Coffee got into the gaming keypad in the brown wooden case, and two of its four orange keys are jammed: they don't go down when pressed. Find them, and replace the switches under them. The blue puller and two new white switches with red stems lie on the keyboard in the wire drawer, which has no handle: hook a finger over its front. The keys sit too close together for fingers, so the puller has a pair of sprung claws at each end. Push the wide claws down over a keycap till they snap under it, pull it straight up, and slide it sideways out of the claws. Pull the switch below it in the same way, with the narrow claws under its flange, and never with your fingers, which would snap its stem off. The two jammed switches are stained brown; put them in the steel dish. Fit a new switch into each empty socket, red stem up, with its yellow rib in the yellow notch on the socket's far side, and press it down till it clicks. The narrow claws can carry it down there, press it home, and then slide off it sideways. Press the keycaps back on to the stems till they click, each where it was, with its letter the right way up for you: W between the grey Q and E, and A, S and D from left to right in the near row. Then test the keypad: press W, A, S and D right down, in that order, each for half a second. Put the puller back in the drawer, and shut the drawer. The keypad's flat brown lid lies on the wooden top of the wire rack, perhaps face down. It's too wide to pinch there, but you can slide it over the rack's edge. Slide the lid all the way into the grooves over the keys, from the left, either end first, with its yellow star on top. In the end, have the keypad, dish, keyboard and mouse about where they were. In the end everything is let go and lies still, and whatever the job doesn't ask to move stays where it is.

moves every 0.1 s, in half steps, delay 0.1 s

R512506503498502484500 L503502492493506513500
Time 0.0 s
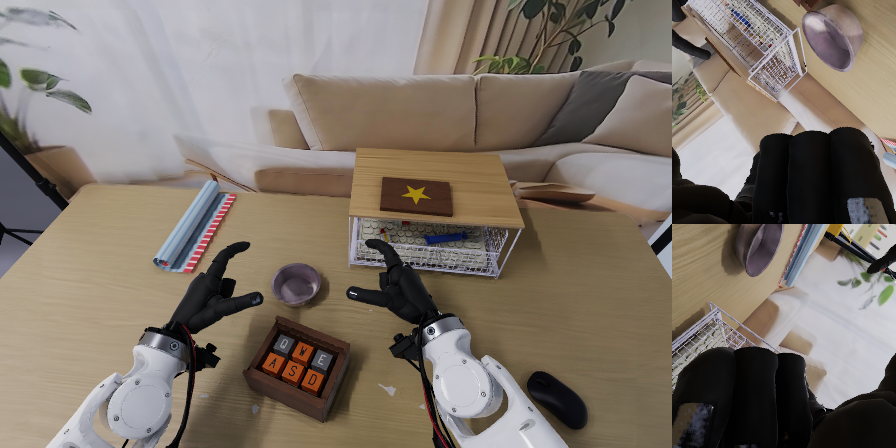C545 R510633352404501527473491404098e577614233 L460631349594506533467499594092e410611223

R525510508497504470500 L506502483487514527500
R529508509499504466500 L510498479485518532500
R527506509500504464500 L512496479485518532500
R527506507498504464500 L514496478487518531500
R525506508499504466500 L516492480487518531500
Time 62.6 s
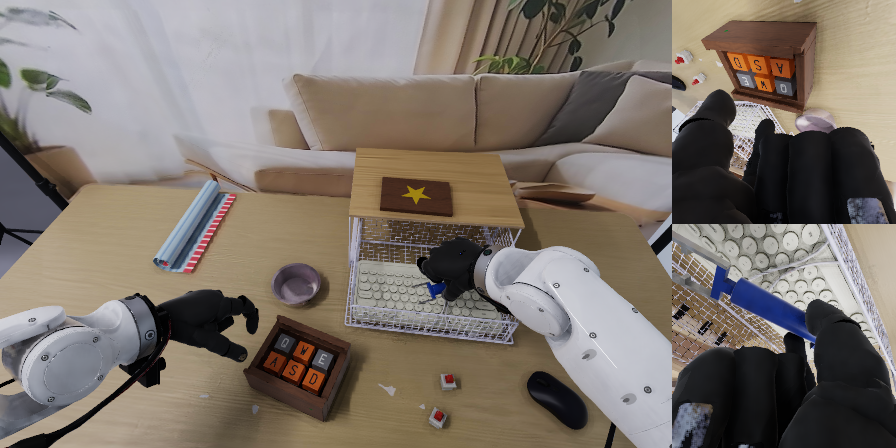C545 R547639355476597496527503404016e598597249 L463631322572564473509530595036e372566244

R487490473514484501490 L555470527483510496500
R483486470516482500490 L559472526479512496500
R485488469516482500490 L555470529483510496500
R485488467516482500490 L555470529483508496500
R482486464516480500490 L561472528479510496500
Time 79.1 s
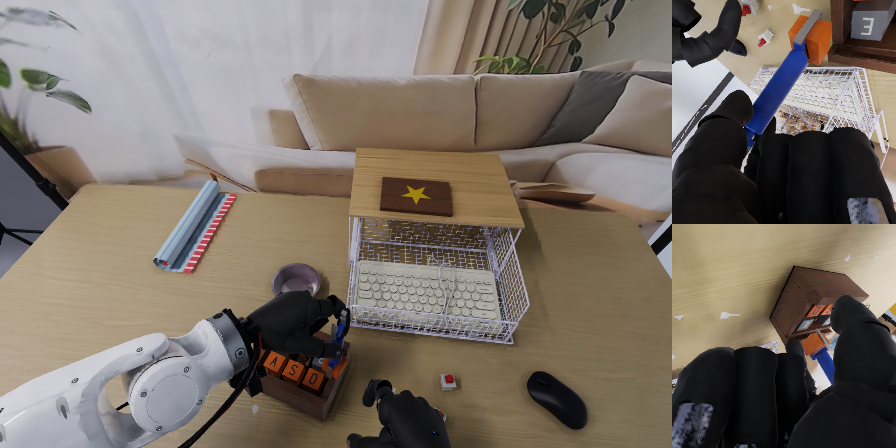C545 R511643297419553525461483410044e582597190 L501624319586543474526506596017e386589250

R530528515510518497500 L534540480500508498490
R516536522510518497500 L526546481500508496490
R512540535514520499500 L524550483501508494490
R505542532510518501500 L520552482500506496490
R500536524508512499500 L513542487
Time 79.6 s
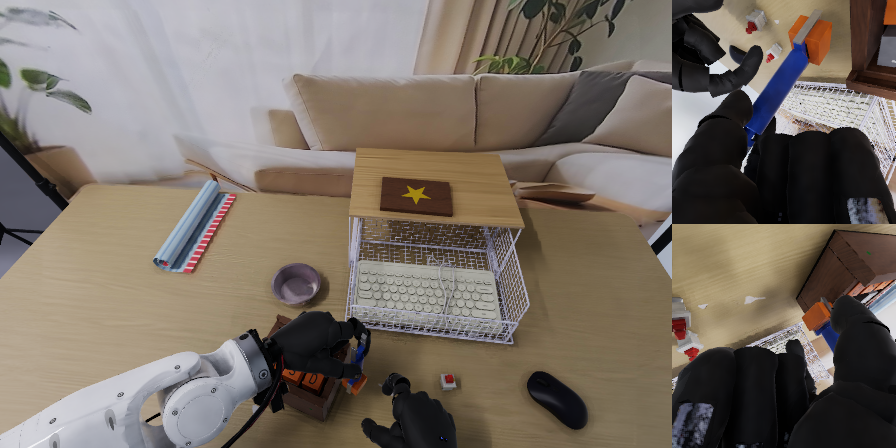C545 R518651303427551545445495417044e573600188 L509634316586540468533503594017e392595252

R496532519506508499500 L507536489500502498490
R495528515504506500500 L505532491
R495522513504506500500 L505528491500502498490
R495516511 L505520493
R495514509502504502500 L505518493
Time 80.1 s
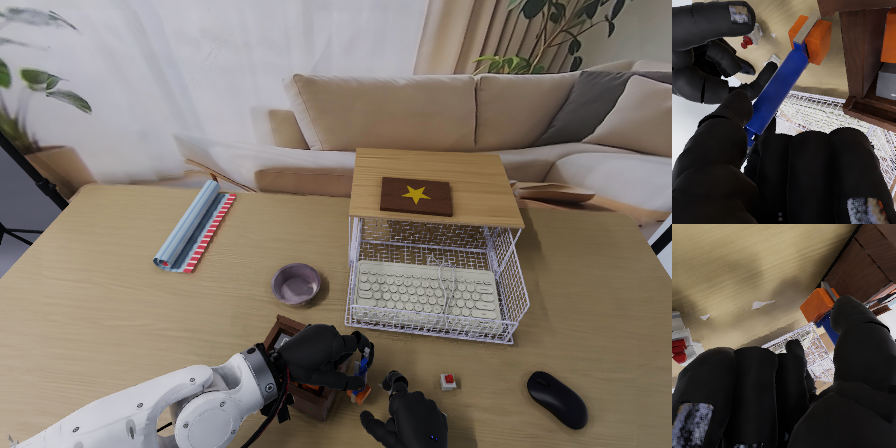C545 R518657308431550552439499421044e566604191 L510641314586539467535502594017e394598252

R497512508 L505516493500502498490
R497514508502504502500 L505518491
R497514508 L503520492
R497510506502504500500 L503514494
R496504504 L503508494
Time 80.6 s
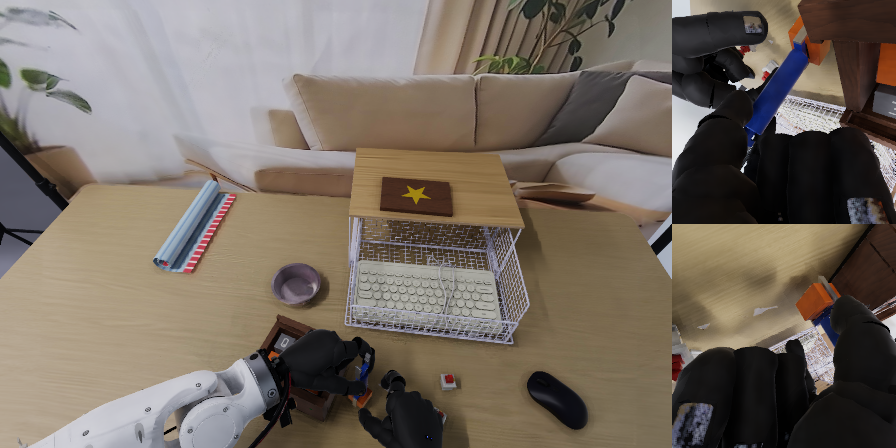C545 R517661309432549555437500423044e563606192 L510645314586538467535501594017e396599251

L502504496
L502504496
L502504496
L504502496
L504502496
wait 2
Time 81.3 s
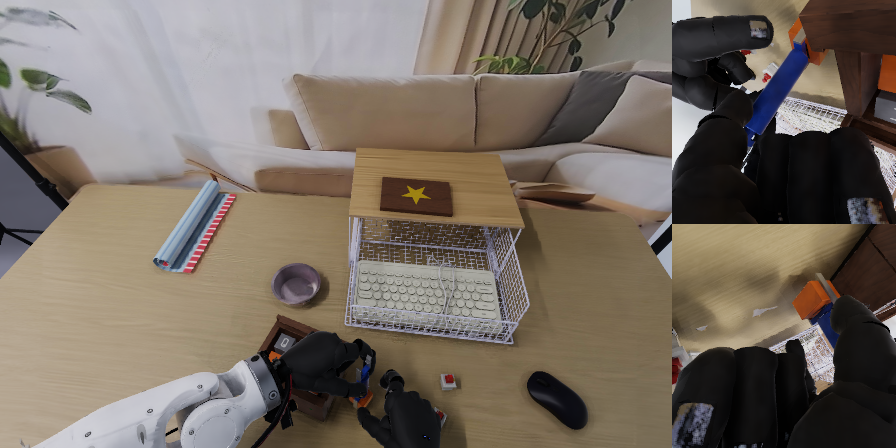C545 R517661310433548556436501423044e562606193 L511645313586538467535502593017e396599251

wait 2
R500514498 L502506502498504500490
R500526498 L502510504496504500490
R498534498 L501506506
R498534498
R489528507
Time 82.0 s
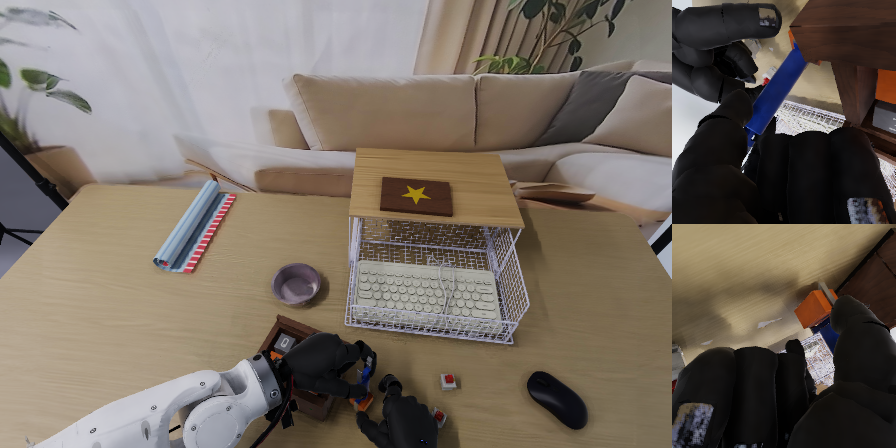C545 R516667309433548556436501423044e561608194 L511647313586538465537503593017e397600252

R480524518
R483510516500498502473
R494502505500498500473
R500502500498500500492
R500502500498500500492
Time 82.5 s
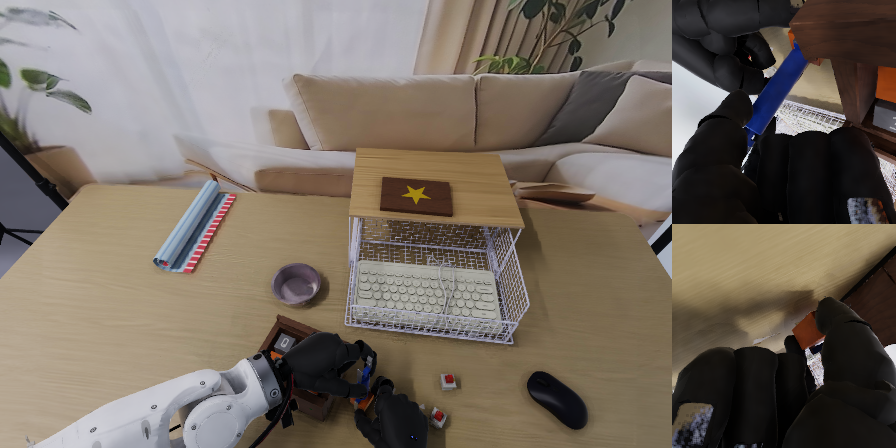C545 R514669312433548556436501423028e558609197 L511647314586538464537503593017e397600252

R500500500500500500493
R511500491
R520500482
R528502477
R528502477
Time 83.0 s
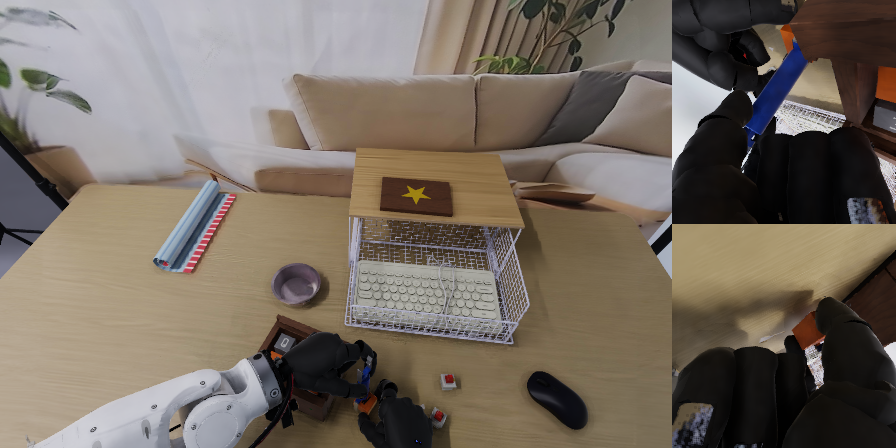C545 R516669310433548556436501423028e560609196 L511647314586538464537503593017e397600252

R519510486
R507516493
R502512498500500500520
R502504500500500500520
R500498502500500502510
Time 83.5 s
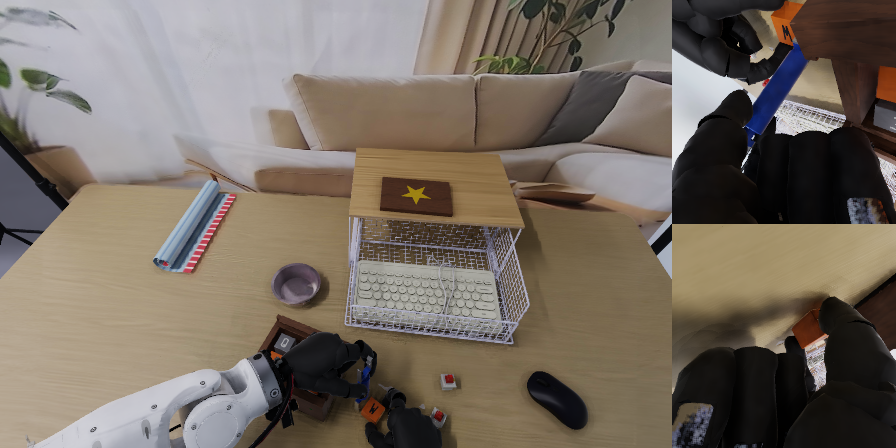C545 R519672307433549556436501423036e561607194 L511647314586538464537503593017e397600252

hold
hold
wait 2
R506470495 L494456505
R513440491 L491412509
R511456491 L493430509
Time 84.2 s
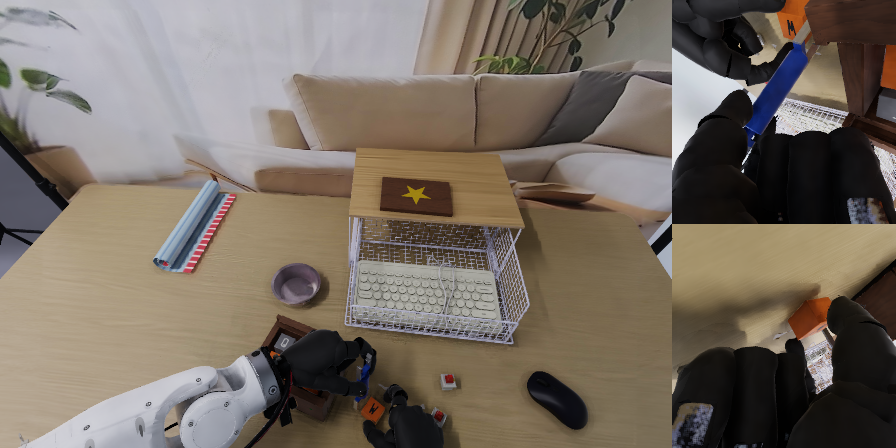C545 R519668307432548556436500423041e562607193 L511642314586537464537504593017e396599252

R504486496 L498476502
R502502496 L498504496
L498504498
L500504498
L500504498
L500504498
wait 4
R494486501492490499500 L484476504500498502490
R490470501484482500500 L469452507500494502490
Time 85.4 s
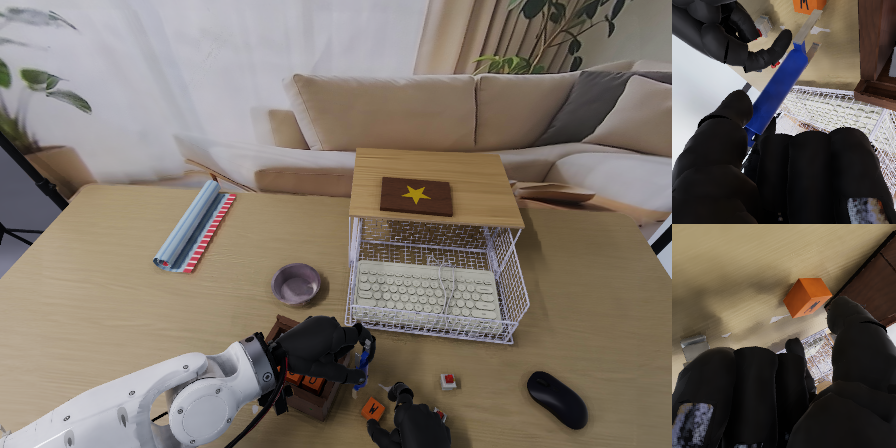C545 R520664306432549554437499422041e565604191 L510635315586538465537504593016e392595252

R475458507482476502517 L453440515502488502490
R459460508480474504517 L447446513502486502490
R445456510482474506508 L441462514502488502490
R437454508484476506500 L440470518502488502490
R450464505490482505500 L453480515502492502490
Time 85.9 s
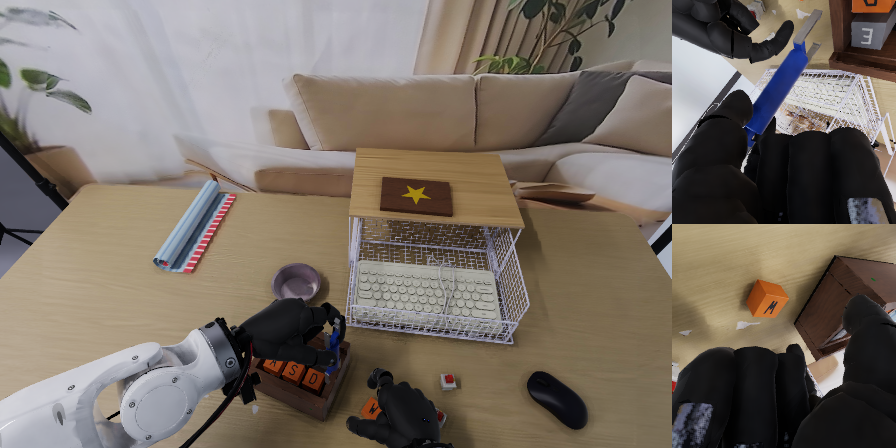C545 R511656306422556528456482412057e574605196 L497625318588539473527504596016e383587248

R450466501492484505500 L455488515502492502490
R441468494486482505500 L445492518502490500490
R439464496488482505500 L444494520502490500490
R443468498491482507500 L447500517502490500490
R445474493491482507500 L449506515502488500490
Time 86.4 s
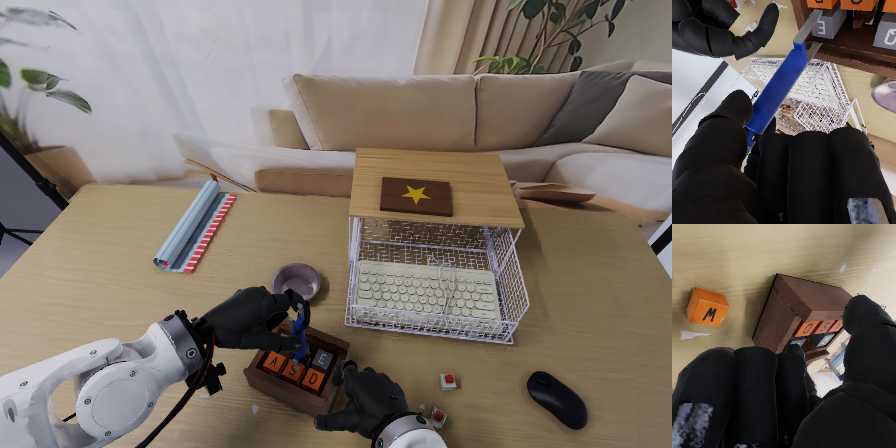C545 R498649304417555508471470409057e574609204 L484622322590540481519503598016e378580244

R451478495491484507500 L455508513500490500490
R463482496495488507500 L467506507500494500490
R474492499497490506500 L475508509502494500490
R478500496494492505500 L479512506
R484504498494494503500 L482514504500496500490
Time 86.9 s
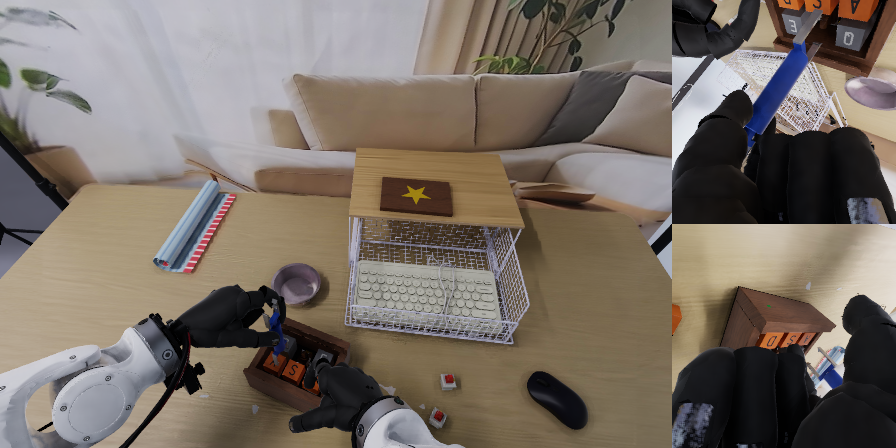C545 R489646302414551495483462409057e573612210 L475624324591539487513503599016e375576241

R484502498496494504500 L484512504
R486502497498494504500 L488510501502496500490
R488504497496494502500 L486510503
R485504495496494502500 L488512501500496500490
R486502497498494504500 L488510503
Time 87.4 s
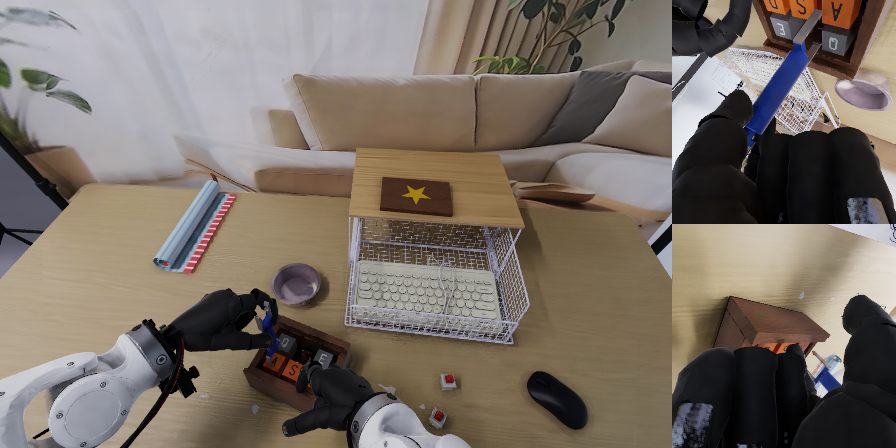C545 R486647301414549489488459410057e573612212 L472627325592539490510502600016e375576240

R490500499 L494506501
R496500500 L496502500
hold
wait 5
R500508504 L500512500
R500518504 L500522502
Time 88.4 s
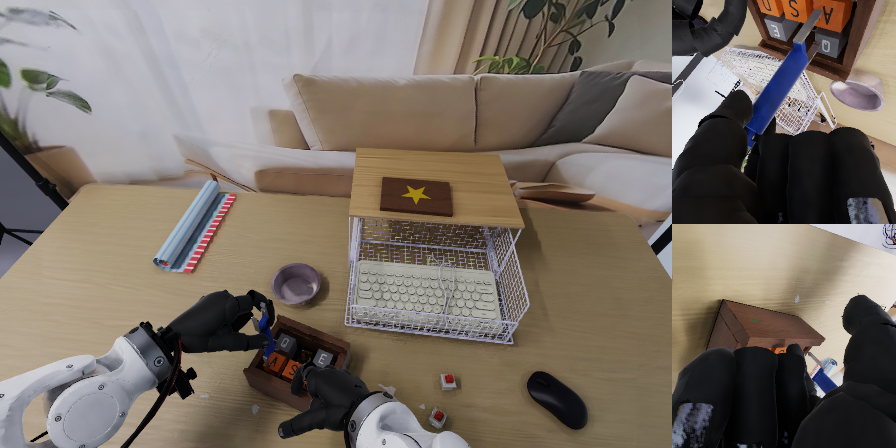C545 R484648301413548487491458410057e572613213 L471628325592539491509502600016e375576240

R502518502 L502530500
R502512500 L502530500
R502508498 L502530500
R502510496 L502530500
R502510496 L500528500
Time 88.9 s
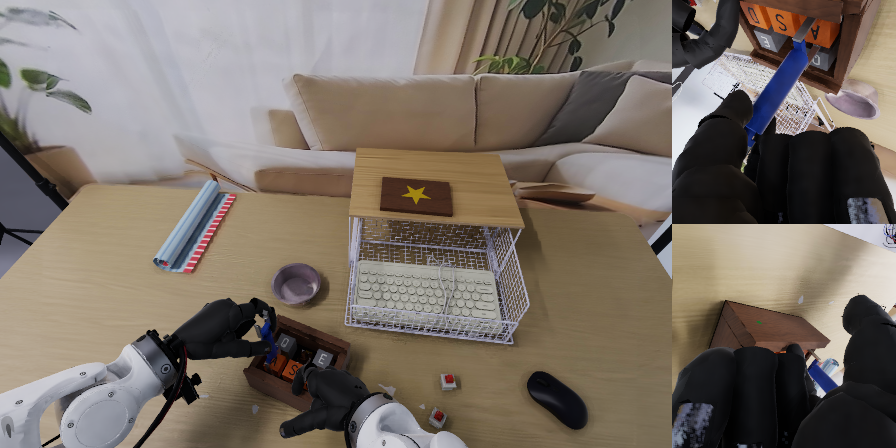C545 R485650302413547487491459409057e572613213 L471635326592539491509501600016e377580241

R502508496 L500520500
R504508496 L502516500
R504508496 L502518500
R504508496 L502510500
R502508496 L502500500
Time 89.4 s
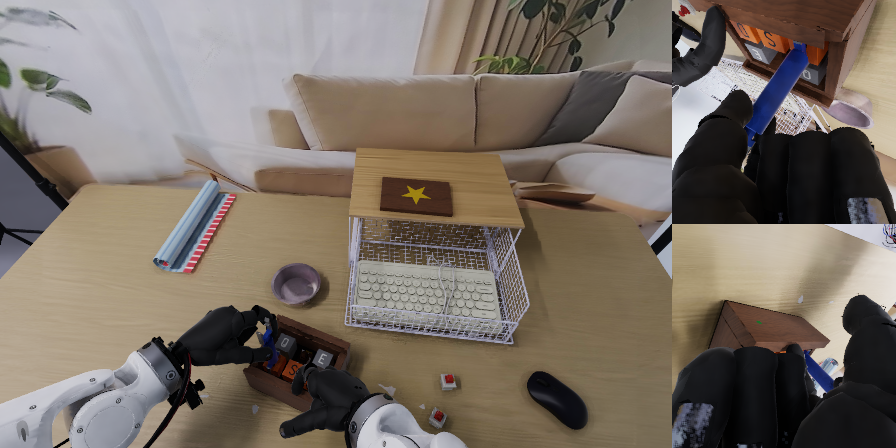C545 R485650302413547487491459409057e572613213 L471640326592539491509502600016e378582241

R502508496 L502494500
R502508496 L502494500
R502508496 L500494500
R502508496 L500492502
R502508496 L500492502
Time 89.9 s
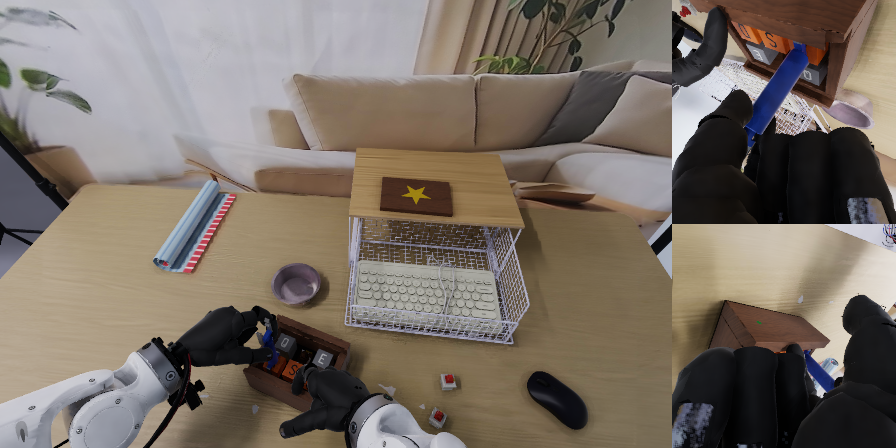C545 R485650302413547487491459409057e572613213 L471639325592539491509502600016e378582241

R502508496 L502492502
R502508496 L502492502
R502508496 L502490502
R502508496 L502488504
R502508496 L502486504
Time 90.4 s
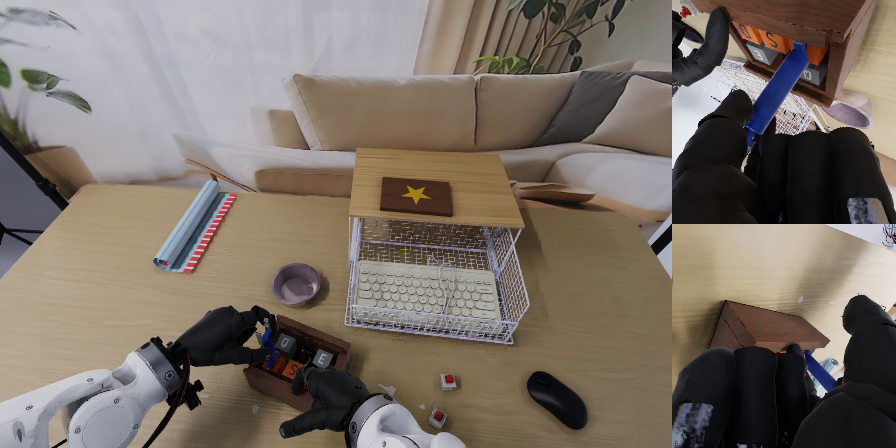C545 R485650302413547487491459409057e572613213 L471639325591540491509503600016e378581241

R502508496 L502482504
R502508496 L502478504
R502508496 L500464504
R502508496 L500452504
R502508496 L502460504
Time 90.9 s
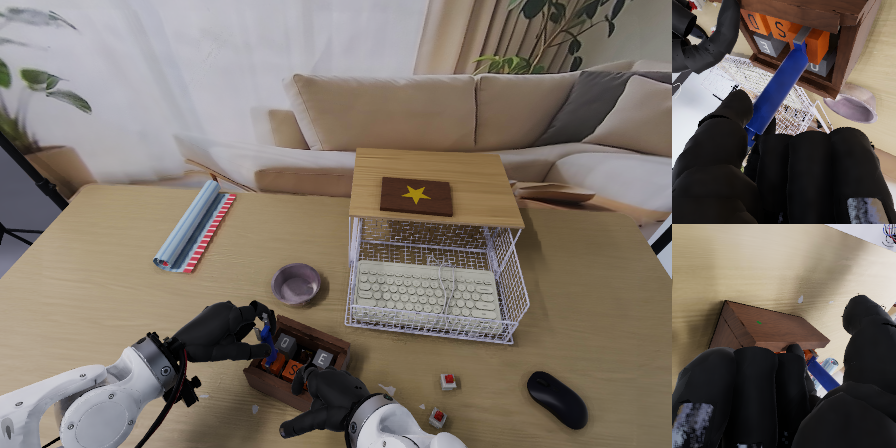C545 R485650302413547487491459409057e572613213 L471634325592539491508503600016e377579240

R502486498 L502448502
R500464498 L502428502
R498466502 L502444504
R497476506 L502476504
R498490502 L500496502
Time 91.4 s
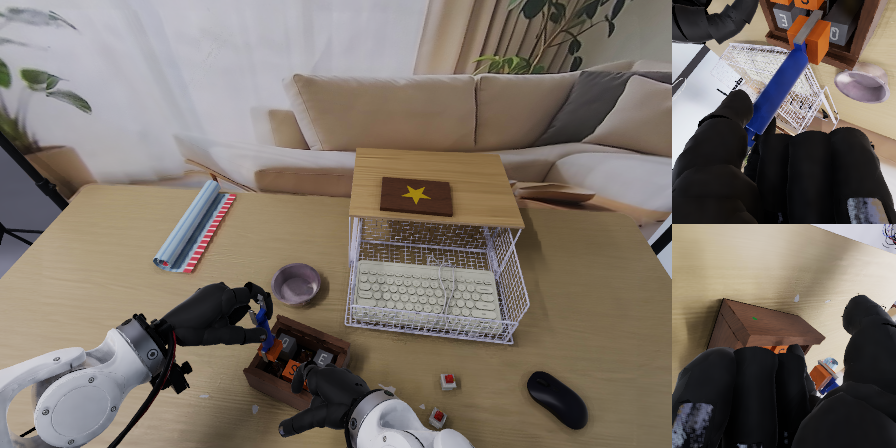C545 R485647301413548486491457410057e572613213 L471622325592539491509502600016e374573240

R498492502 L500496502
R498492502 L500496502
R498494502 L502496502
R498496502 L500496502
hold
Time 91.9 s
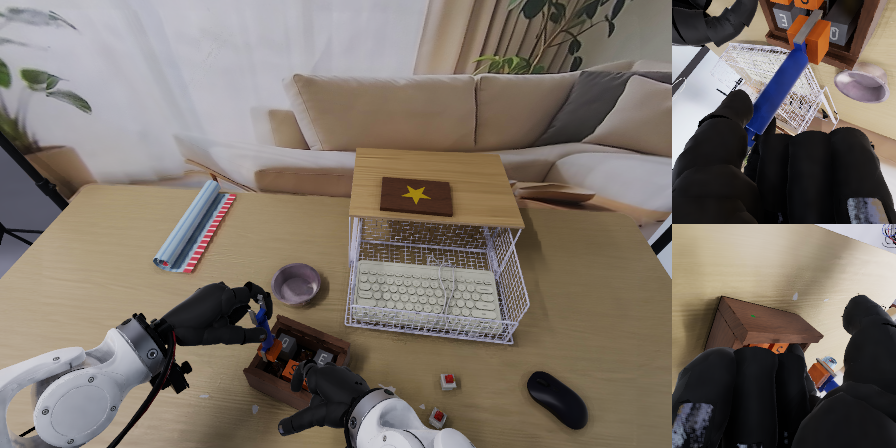C545 R485646301413548487491458410057e573613213 L471622325592539491509502600016e373572239

hold
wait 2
R520492500504500504500 L499496470499502506490
R540486500511500507500 L498494440497504514490
R546490501511500505500 L500496436497504514490
R547504491510502503485 L510512437497504508490
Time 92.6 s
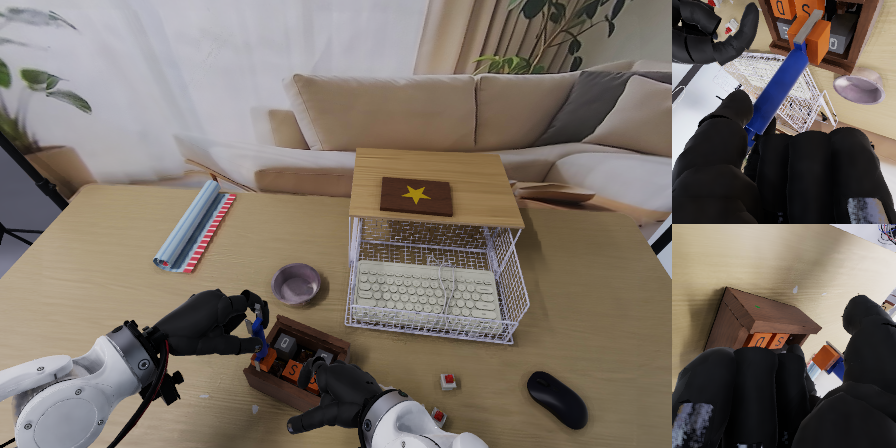C545 R489644302412546488493462408057e576610210 L470621319589545490510503599016e372568238

R553512483513504505485 L515526434497502506490
R552520475510506503495 L517532434495500507490
R550526473510508501500 L526534439
R545528469512508501500 L537538444
R543530468510508499500 L541538450
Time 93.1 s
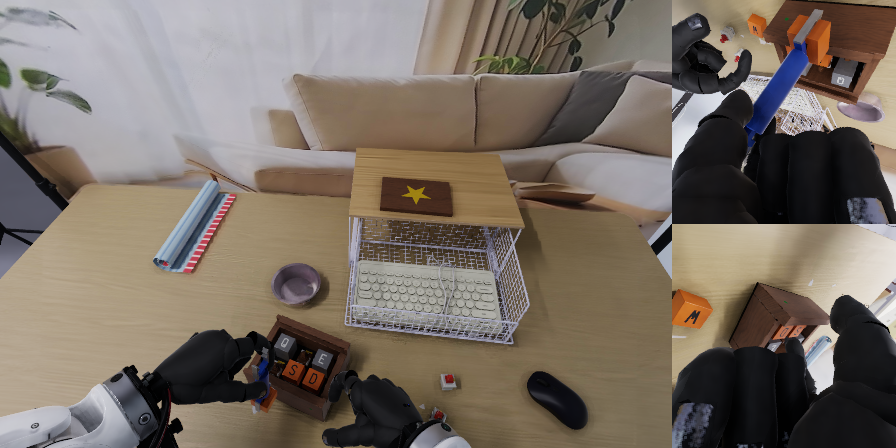C545 R500646298410543498490474404044e583603200 L475626305586550489510504599016e371566235

R535532470510510497500 L548536457498498496490
R529532473512512495500 L557536464499496494490
R523530474510512495500 L555538468499496494490
R516528480512512497500 L558538474499496492490
R511528485512514497500 L556536480499496492490
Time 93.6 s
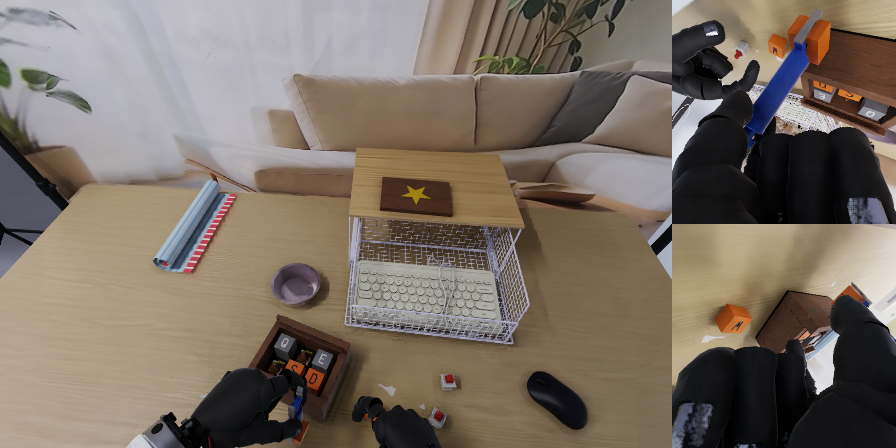C545 R508652293412546512480487403044e584596191 L487635297588547491508503600016e376579234

R507528487510512495500 L551532483499496492490
R503520490506508497500 L533524489
R502518496504506498500 L525524491500498496490
R500518498504506498500 L521522494
R500518500504506498500 L521522492500500496490
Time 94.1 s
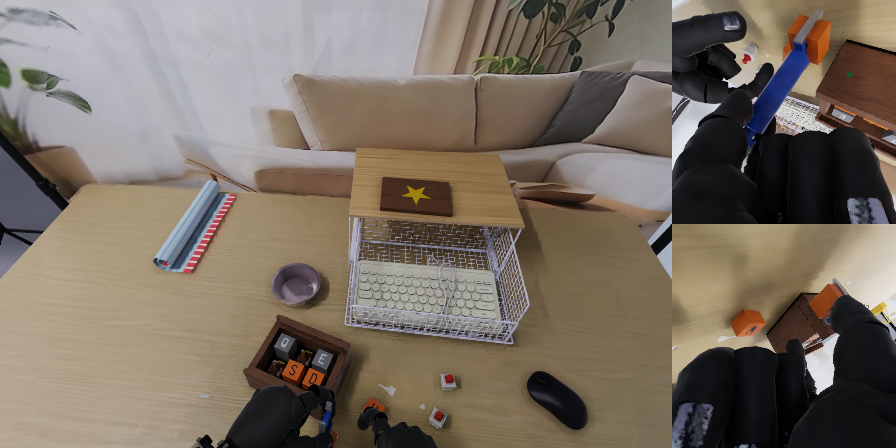C545 R510657291415547523472495404044e580596188 L497640294591542494505502600016e383591233

R500514500504506498500 L518518494e519522486
R500512500 L514516495500498498490e517520486
R500510500502504500500 L512514495
R502508502504504498500 L512514495500498498490
R500510500 L514514495
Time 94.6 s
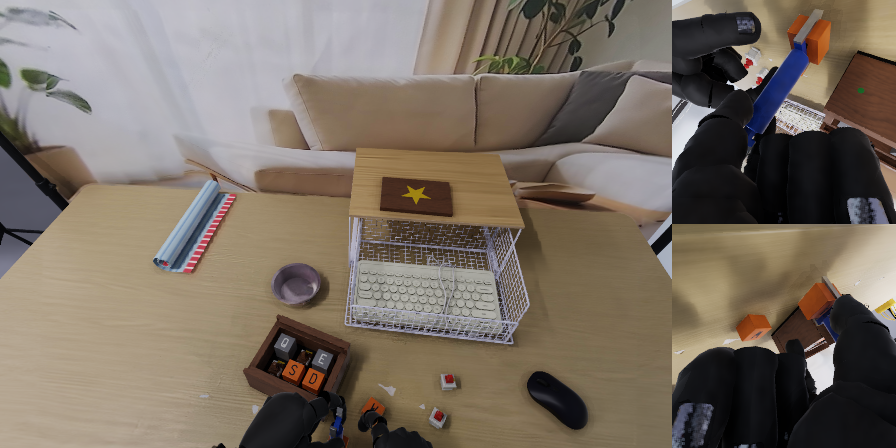C545 R510660291417548527468499405044e577597188 L501644294592540495504502600016e387595232

R500510500502504500500 L512512495
R500506500 L508508495
L504504496
L502502498
hold
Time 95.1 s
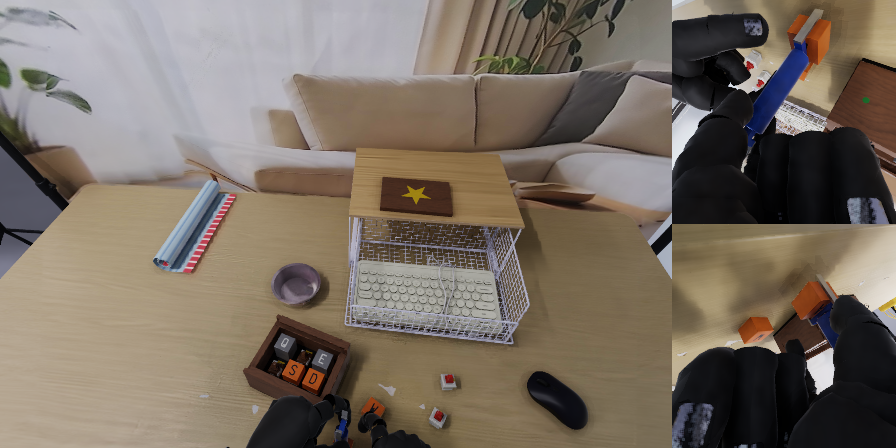C545 R510661291417548530466500406044e576598188 L503645293592539495504502600016e389597231

L502502498
L502502498
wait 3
R500514500 L502506498500500498490
R498528500 L504512500498500498490
R498534498 L502510500
R498534498
R484528504
R471522509
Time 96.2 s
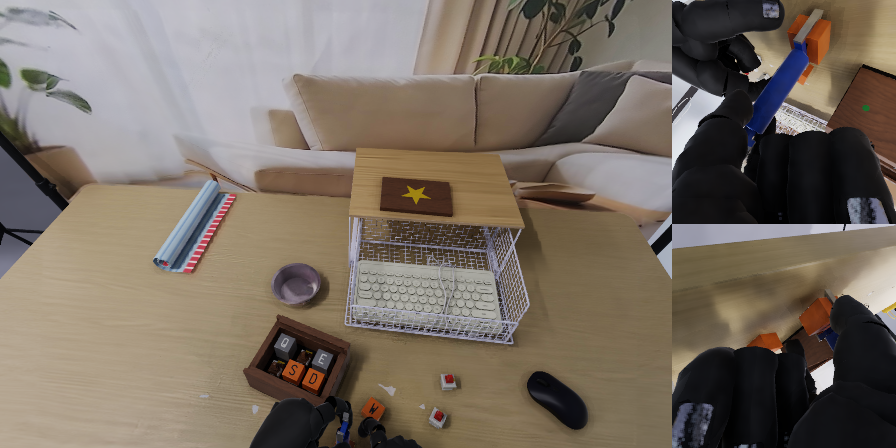C545 R509668291418548530466500406044e574600189 L503647293592539495504502600016e390598231

R479510508500498500474
R492502503500500498474
R500500500500500498493
R500500500500500500493
R500500498500500500493
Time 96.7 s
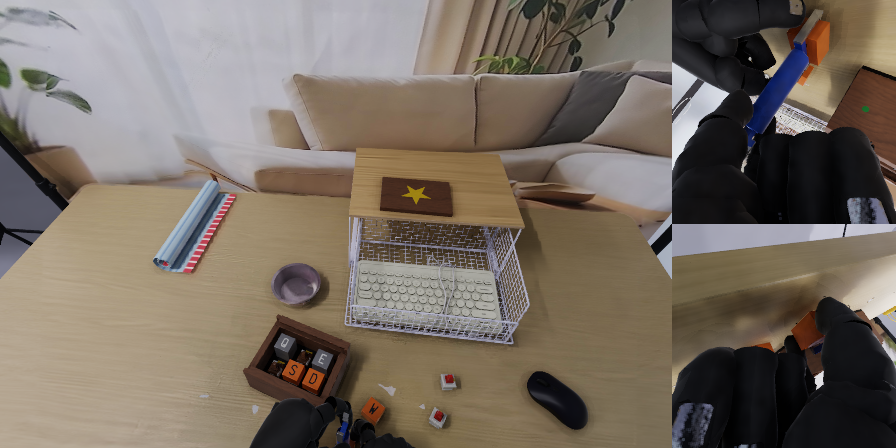C545 R506670293418549530466501406028e571602191 L503647293592539495504503600016e390598231

R512500495
R523500492
R531502489
R531500489
R519508492
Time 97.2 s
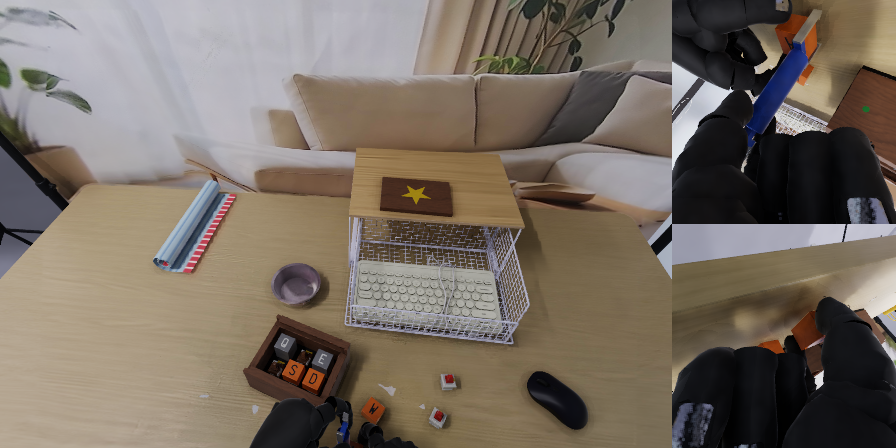C545 R511670291418549530466501406028e573601190 L503647293592539495504503600016e390598231

R510516497
R504514498500500502520
R500504502500500502520
R500500502500500500510
hold
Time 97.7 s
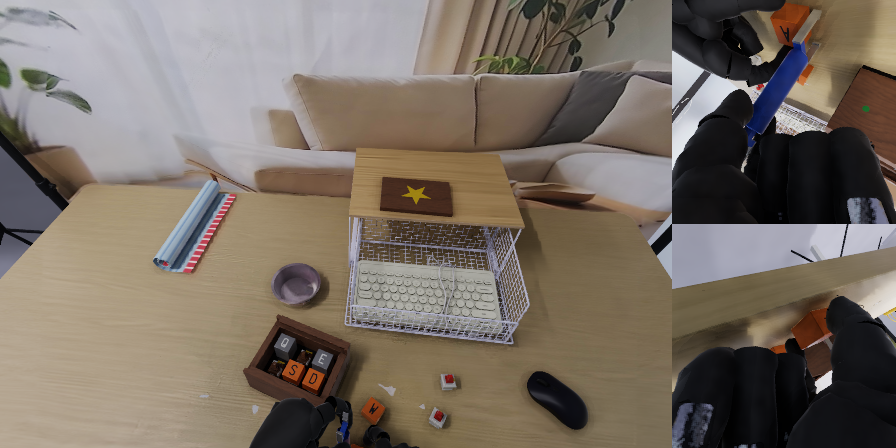C545 R512672290418548530466500406040e575600190 L503647293592539495504503600016e389597231

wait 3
R506468499 L494456501
R514438497 L490412503
R512454495 L496432502
R504486496 L500474502
R502502496
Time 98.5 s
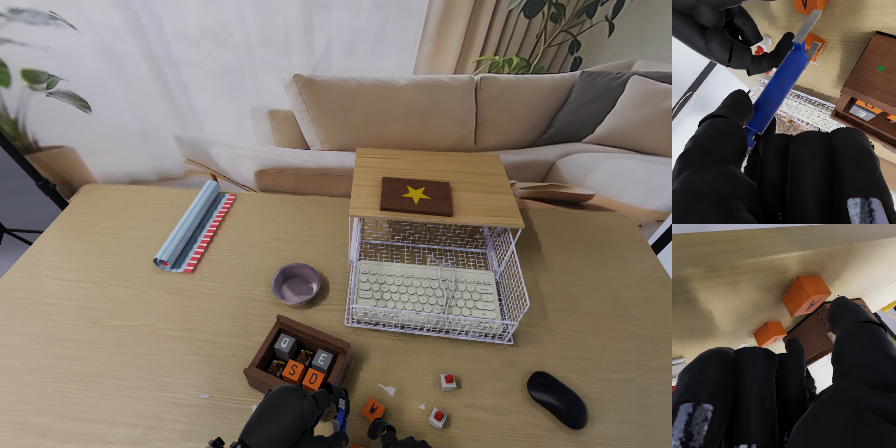C545 R513664290418548530466501406041e577597188 L502636294592538495504502600016e386593232

R502502496
R502502496
hold
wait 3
R505484508506496499500 L491488507489502493490
R509466513512492499500 L480474516478504486490
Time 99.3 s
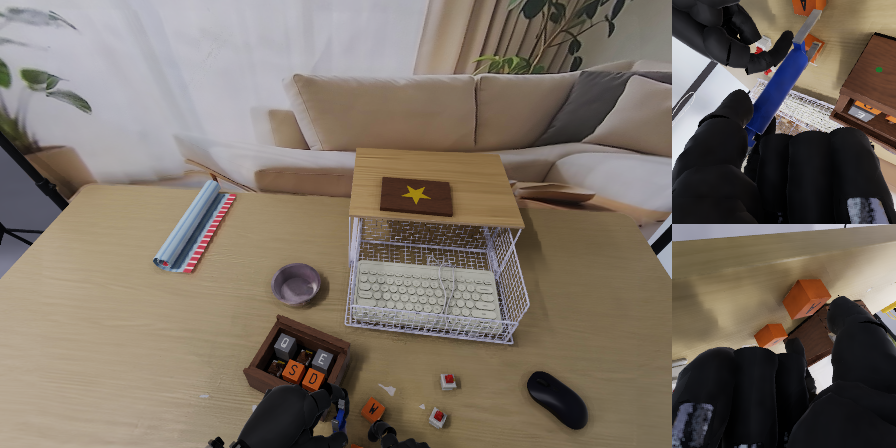C545 R514664290418548530467501406041e578597188 L501636294593537494505505600016e385593232

R510460517518490500495 L475470527474506484490
R506466518520490500495 L477476526472506483490
R506468519518488500500 L477478528472504483490
R506466519518488500500 L475482529472504483490
R506462523520488500500 L475484531472506483490
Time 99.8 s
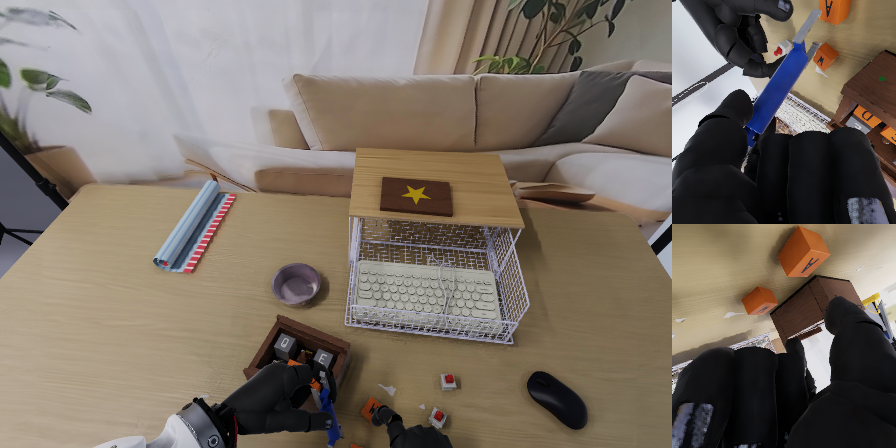C545 R516655294415544529475515404039e583596190 L496630299597518481512530594016e380586234

R502460524522488502500 L475488531472506483490
R502458524522490502500 L475488533472504483490
R502460522520490502500 L475488533470504483490
R502456522522488504500 L477488534470504483490
R500456524522488504500 L479488534472504483490
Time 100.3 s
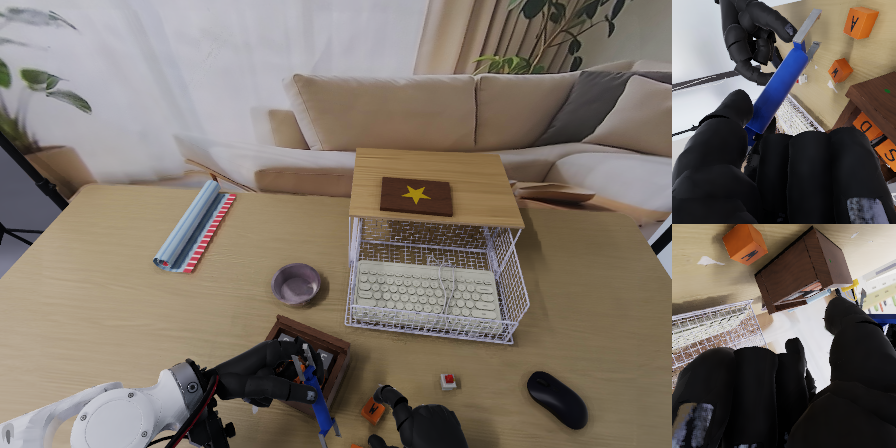C545 R516644299411536528484532407039e587596195 L491626305596494474525553581016e379584238

R500456522522488502500 L483488534472504483490
R498454522522488504500 L485488534470506483490
R496454522522488504500 L487488533470506483490
R494454521522488504500 L487488535470504483490
R494454519525488506500 L491490533470504481490
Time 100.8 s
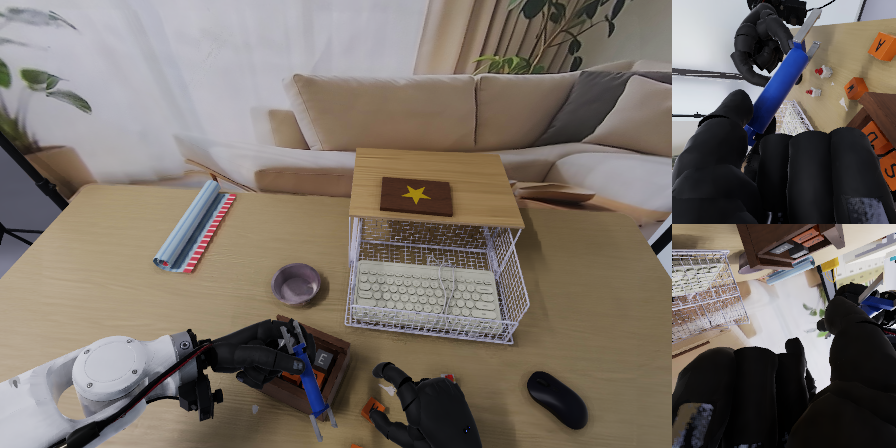C545 R515632304407527525491549413039e590598201 L487622312592470474539568561016e381586242

R492454519525488506500 L493490533470504481490
R488458519525488506500 L497490532468504483490
R486458518525488508500 L499486532470504483490
R484460518525490508500 L501486532470504481490
R482462516525490508500 L501486530468504481490
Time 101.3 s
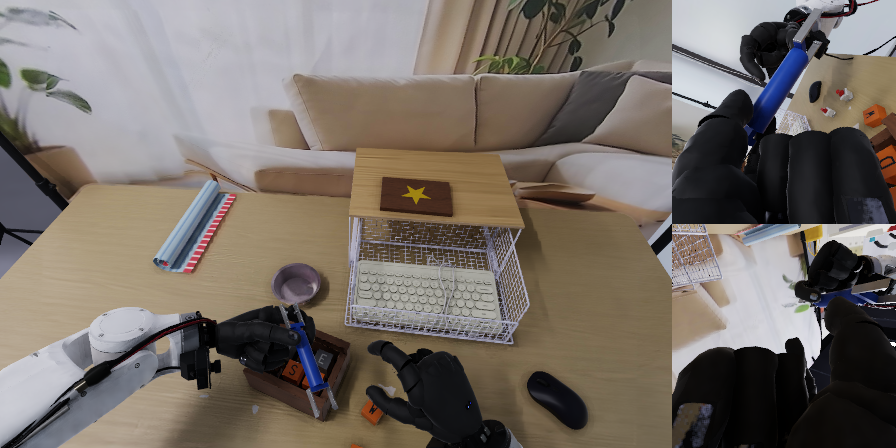C545 R513621308403516520496567426039e590602209 L487618319584448482555575538016e386590248

R480464516525488510500 L501486530468504483490
R478466516525488510500 L503486530470506483490
R477470514525490508500 L505486530470506481490e532524521
R477476512523492508500 L505488528470504483490e532522517
R485486510515494507500 L502492520481502488490
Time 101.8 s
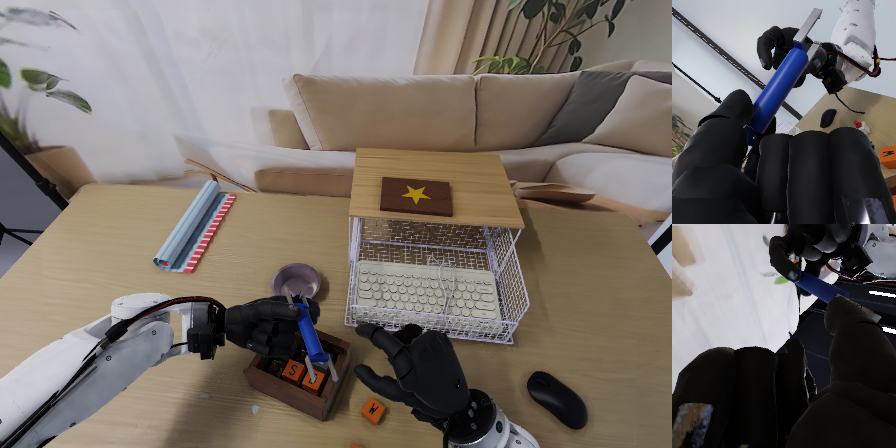C545 R508612311401505513497582443039e586608219 L487614326573432495568572513016e392595254

R483488508513494505500 L500492518481502488490
R477486508517492504500 L500488522472504483490
R479488508511496505500 L500490520475504486490
R482494506 L500494516481502490490
R484498502 L499496512483502490490
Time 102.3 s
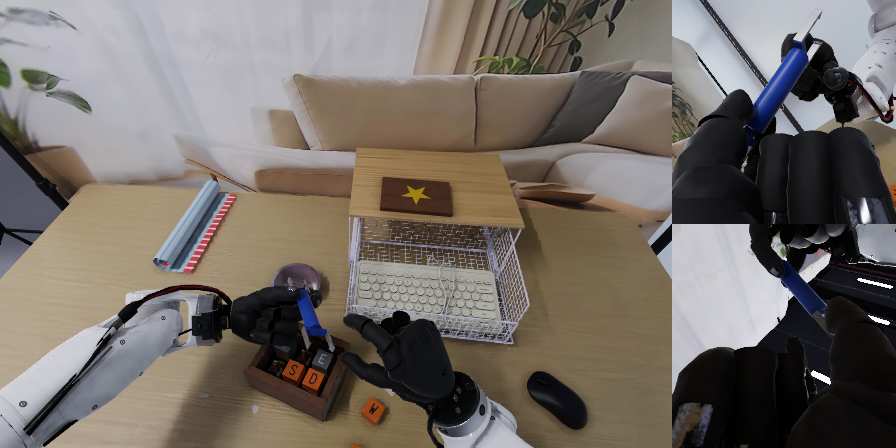C545 R504609313400500509495587452039e582611225 L487611330564423508577564497016e397597257

R486498501 L501496512483504492490
R490498501 L501500508491502495490
R494498501
R496498500
hold
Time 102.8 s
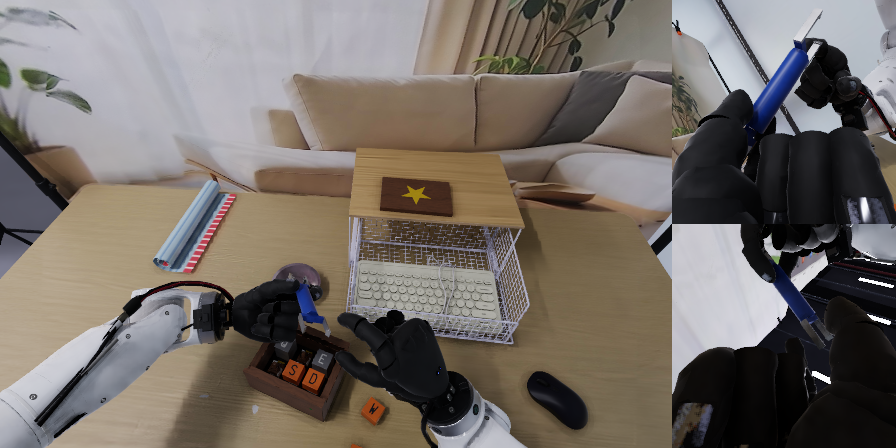C545 R503608313400500510495587452039e581611226 L487610332560421513580559491016e399598259

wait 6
R483492512
R468482523
R465478528502498502500
R470480523
R476486519
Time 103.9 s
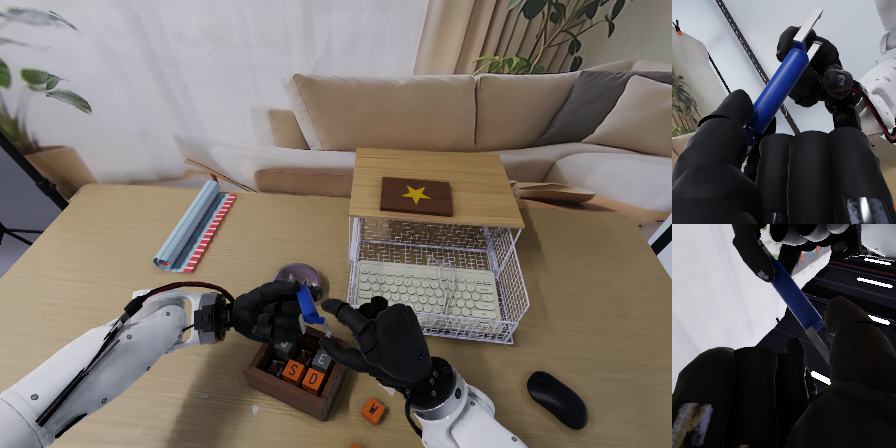C545 R496605317400500509495588452039e578613229 L487610332560421514580559491016e399598259

R487494509
R488498505
R486502503
R484502504
R492502503
